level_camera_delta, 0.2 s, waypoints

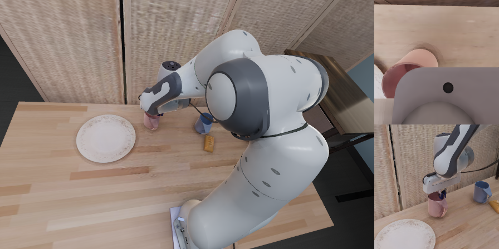R 50 699 502, 0 100 0, 98 0 19, 4. Camera 804, 22 82 54, 97 -26 0

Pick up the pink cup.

R505485495500517500496
